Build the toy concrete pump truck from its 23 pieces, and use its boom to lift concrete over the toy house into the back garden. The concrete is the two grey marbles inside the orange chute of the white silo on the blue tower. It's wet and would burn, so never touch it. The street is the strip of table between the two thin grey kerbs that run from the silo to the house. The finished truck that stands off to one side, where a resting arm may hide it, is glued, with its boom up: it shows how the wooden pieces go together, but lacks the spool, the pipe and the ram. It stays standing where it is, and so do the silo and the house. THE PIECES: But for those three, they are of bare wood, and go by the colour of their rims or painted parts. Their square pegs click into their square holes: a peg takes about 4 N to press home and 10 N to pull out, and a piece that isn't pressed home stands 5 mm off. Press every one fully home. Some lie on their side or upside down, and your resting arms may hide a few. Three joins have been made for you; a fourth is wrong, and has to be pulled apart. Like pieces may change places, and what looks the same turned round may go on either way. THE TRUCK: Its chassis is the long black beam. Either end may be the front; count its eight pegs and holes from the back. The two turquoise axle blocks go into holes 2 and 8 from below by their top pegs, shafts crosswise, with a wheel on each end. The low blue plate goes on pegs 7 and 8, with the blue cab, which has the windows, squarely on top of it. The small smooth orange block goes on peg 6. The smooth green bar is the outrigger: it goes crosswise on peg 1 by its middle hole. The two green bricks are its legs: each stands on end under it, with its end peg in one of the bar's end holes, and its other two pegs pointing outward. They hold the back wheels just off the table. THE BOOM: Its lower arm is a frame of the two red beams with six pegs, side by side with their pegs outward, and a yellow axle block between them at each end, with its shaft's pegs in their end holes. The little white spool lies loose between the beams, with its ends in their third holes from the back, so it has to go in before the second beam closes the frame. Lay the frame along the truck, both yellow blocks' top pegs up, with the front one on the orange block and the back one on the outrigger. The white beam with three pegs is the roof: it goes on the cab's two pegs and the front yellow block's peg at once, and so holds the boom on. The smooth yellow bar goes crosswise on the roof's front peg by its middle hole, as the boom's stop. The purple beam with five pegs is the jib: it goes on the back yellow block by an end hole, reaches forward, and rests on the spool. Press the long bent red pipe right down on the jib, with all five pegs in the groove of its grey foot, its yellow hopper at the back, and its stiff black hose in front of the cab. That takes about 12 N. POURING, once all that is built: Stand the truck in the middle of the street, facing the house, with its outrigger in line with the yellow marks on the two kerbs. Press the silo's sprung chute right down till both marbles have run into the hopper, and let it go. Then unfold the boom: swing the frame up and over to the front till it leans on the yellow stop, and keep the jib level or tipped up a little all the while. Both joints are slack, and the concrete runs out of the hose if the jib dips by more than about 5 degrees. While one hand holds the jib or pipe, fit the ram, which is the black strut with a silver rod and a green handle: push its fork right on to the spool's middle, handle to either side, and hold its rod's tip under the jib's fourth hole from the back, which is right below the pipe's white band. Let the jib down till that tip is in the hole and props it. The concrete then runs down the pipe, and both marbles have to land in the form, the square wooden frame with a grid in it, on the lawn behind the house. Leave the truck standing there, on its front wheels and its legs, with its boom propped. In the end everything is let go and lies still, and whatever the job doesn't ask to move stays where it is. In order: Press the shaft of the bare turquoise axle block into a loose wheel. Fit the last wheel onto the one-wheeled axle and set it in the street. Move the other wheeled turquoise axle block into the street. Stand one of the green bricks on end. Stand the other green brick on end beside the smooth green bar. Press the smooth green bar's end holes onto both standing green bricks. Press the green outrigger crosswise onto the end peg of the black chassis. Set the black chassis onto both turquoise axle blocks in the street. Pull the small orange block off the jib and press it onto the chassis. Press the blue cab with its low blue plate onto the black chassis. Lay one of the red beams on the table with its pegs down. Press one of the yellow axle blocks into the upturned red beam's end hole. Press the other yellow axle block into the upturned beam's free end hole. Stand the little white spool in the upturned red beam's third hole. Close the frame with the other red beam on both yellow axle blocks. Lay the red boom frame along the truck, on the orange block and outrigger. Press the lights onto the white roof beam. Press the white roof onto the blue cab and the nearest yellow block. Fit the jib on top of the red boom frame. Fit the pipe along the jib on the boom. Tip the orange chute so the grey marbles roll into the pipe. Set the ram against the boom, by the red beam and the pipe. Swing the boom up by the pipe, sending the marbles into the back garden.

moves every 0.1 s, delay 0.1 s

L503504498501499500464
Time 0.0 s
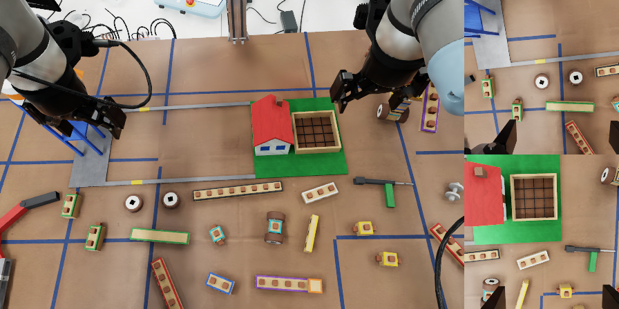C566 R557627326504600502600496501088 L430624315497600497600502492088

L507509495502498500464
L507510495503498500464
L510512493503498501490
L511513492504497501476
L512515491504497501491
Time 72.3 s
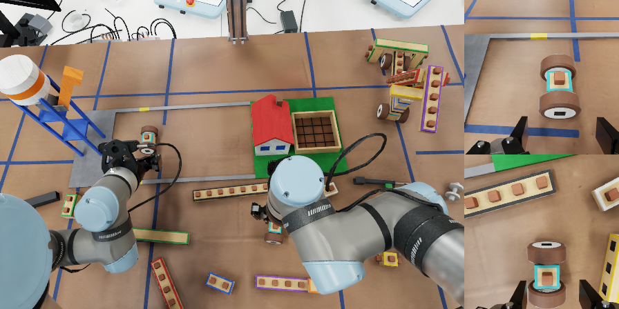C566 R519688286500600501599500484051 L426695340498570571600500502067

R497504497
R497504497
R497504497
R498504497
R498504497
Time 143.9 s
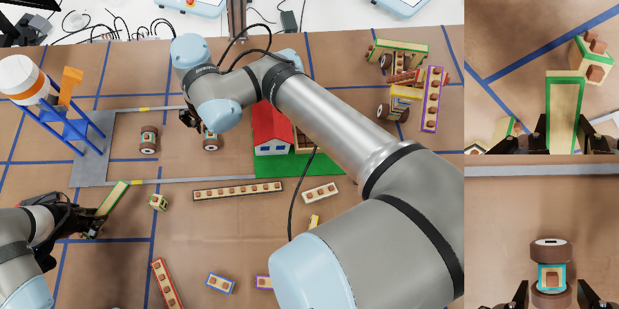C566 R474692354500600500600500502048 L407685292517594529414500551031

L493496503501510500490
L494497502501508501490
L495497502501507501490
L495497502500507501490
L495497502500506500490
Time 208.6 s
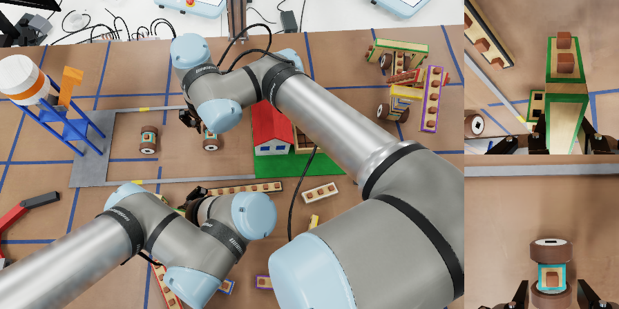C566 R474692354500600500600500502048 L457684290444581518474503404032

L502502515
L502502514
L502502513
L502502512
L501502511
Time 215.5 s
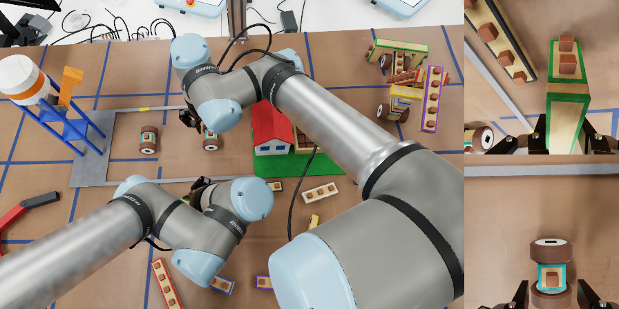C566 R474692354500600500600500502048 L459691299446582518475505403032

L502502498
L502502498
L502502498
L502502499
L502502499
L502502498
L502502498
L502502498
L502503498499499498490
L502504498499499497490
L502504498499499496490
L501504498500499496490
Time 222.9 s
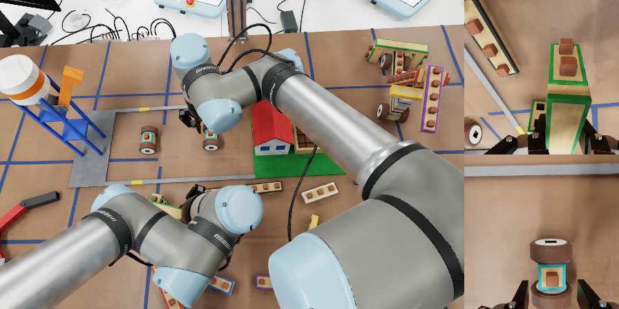C566 R474692354500600500600500502048 L458686291452586516477506403032

L502502514
L502502513
L502502511
L501502510
L501502509
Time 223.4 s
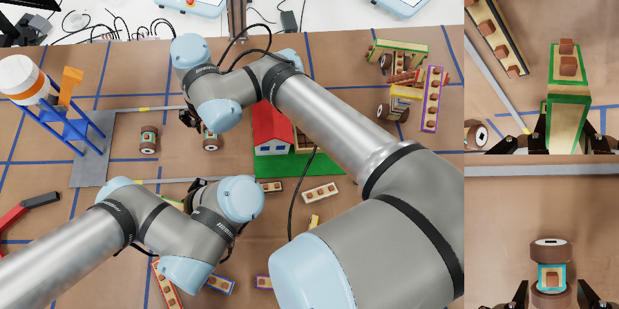C566 R474692354500600500600500502048 L459686295452586516477505403032

L501503508
L501504507
L500505505
L500505505
L500505504
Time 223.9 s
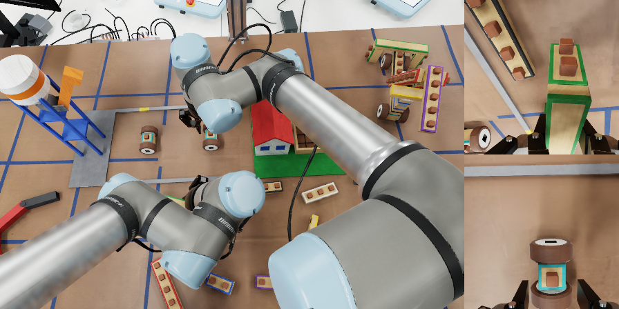C566 R474692354500600500600500502048 L459687297452586516477505403032

L500505504
L500504503
L500504503
L500503502
L500503502
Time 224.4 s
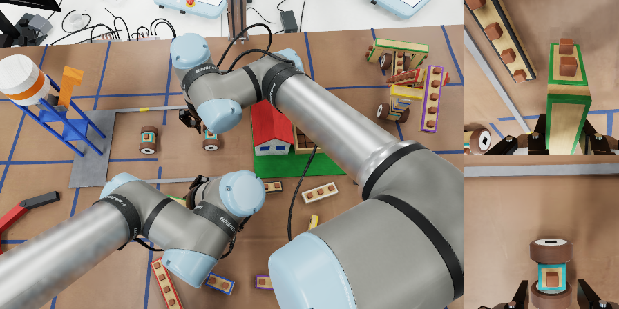C566 R474692354500600500600500502048 L460688297452586516477505403032

L499503502
L499504501
L499504501
L499505501
L499505501
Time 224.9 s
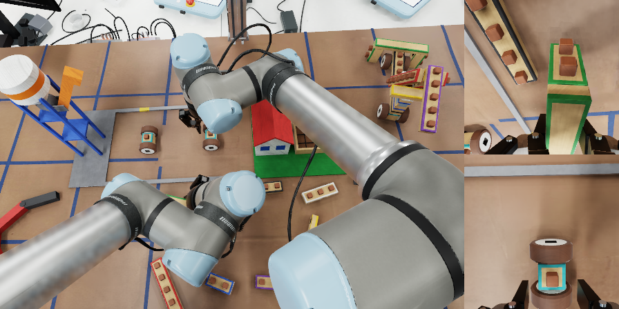C566 R474692354500600500600500502048 L460689298452586516477505403032

L499504501
L499504501
L499504500
L499503500
L499502500
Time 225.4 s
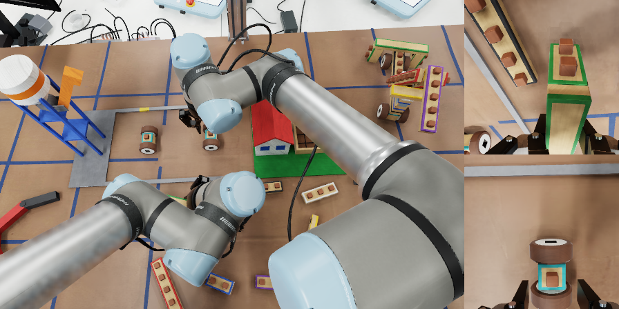C566 R474692354500600500600500502048 L460690298452586516477505403032

L499502500
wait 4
L499497499
L499493498
L498491492
L497489488
L497489483
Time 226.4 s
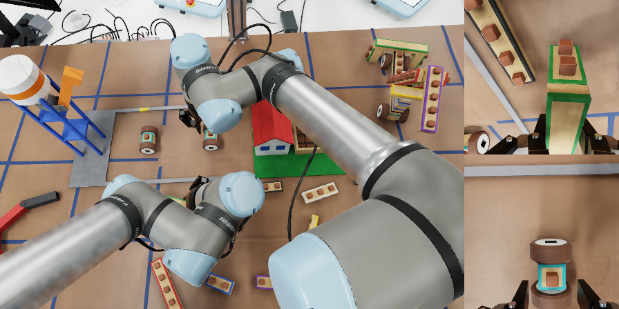C566 R474692354500600500600500502048 L459690297452586515477505403032

L497490481
L497491482
L497493483
L498494483
L498495484
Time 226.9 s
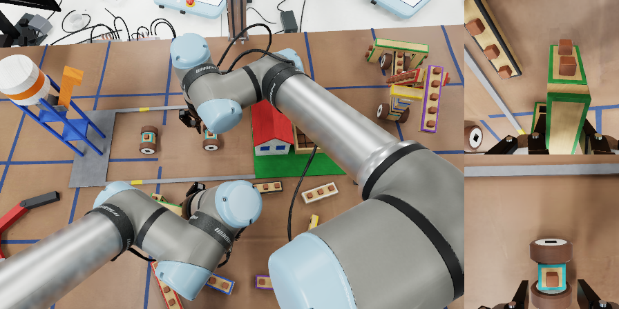C566 R474692354500600500600500502048 L458687292452586515477505403032

L498496485
L498496486
L498497487
L499497488
L499497489
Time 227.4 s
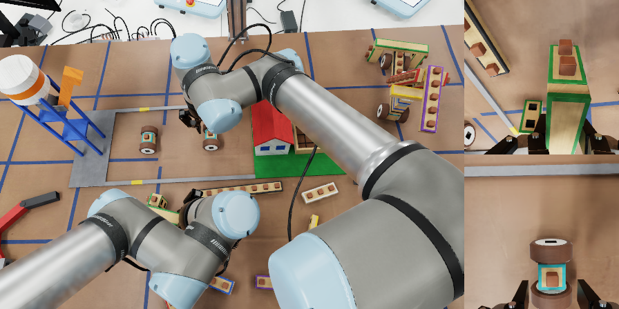C566 R474692354500600500600500502048 L456686288452586515477505403032

L499497490
L499498491
L499498492
L500498493
L500498494
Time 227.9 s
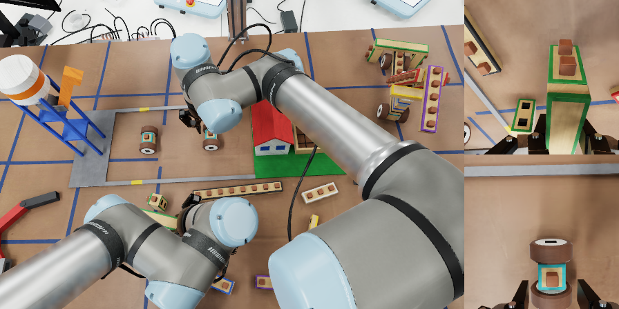C566 R474692354500600500600500502048 L456686285452586515477505403032

L500498494
L500498495
L500498495
L500498496
L500498496
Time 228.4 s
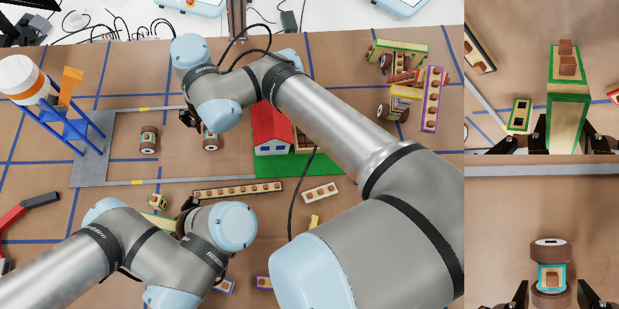C566 R474692354500600500600500502048 L455686284452586515477505403032

L501498496
L501498495
L501498495
L500498495
L500498495
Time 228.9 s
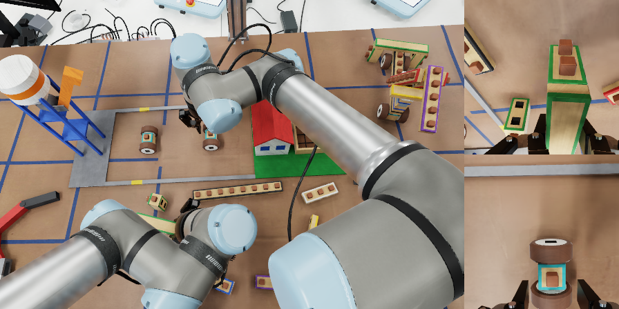C566 R474692354500600500600500502048 L455685282452586515477505403032

L500498496
L500499496
L501499497
L501499498
L501499499
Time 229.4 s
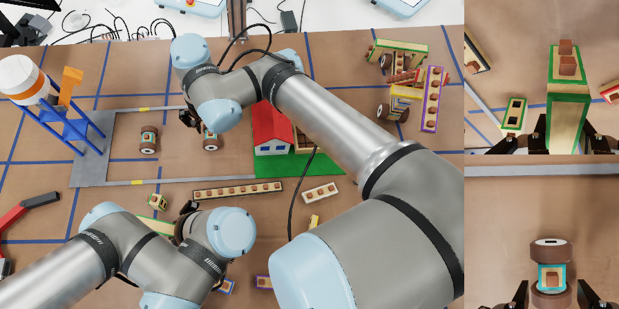C566 R474692354500600500600500502048 L455685281452586515477505403032

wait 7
L501500506
L502501512499500499490
L503501514
L504501519
L504501521
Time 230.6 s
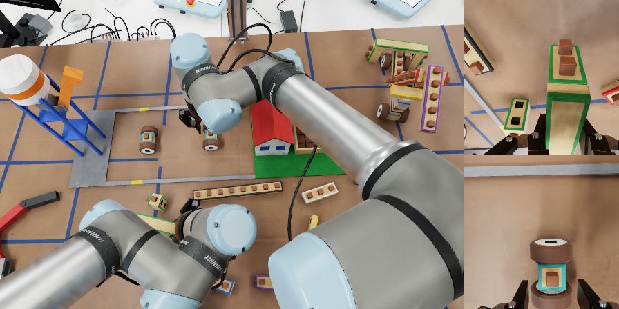C566 R474692354500600500600500502048 L456685283452587515477505403032

L504501522
L504502523
L504502522
L503501518
L503502516
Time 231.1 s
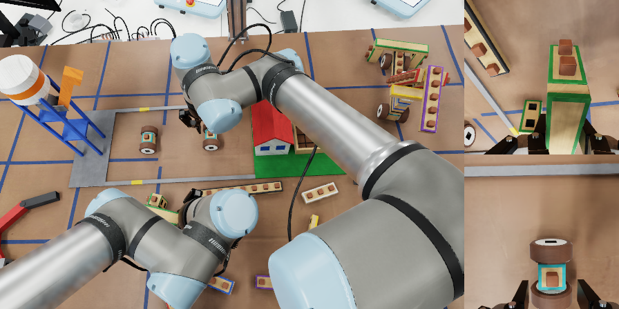C566 R474692354500600500600500502048 L457686289453587515477504403032

L503502515
L503502515500501500490
L502502515
L502502514
L502502513
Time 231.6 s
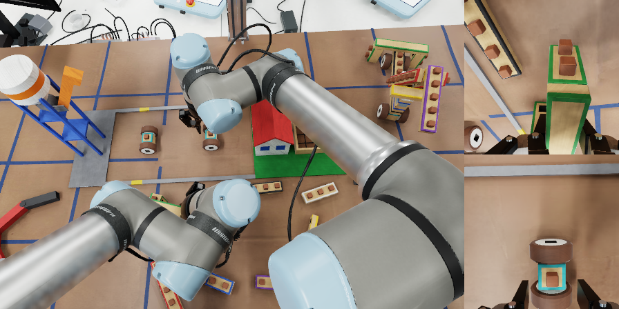C566 R474692354500600500600500502048 L458686293453587515477504403032

L502502512
L501501511
L501501510
L501501508
L500502506
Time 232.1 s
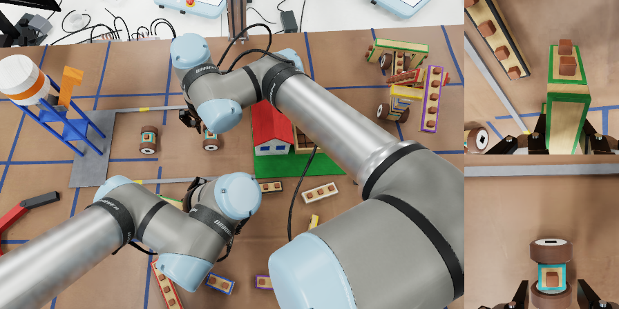C566 R474692354500600500600500502048 L459687296453587515476504403032

L500503505
L500504505
L500504504
L500504504
L500504504
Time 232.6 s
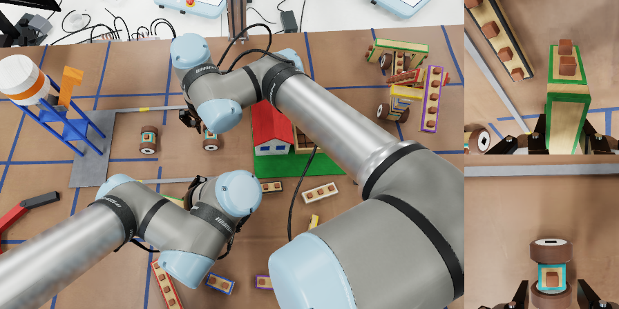C566 R474692354500600500600500502048 L459688297453587515476504403032

L500503503
L500503503
L500503502
L500503502
L499503502
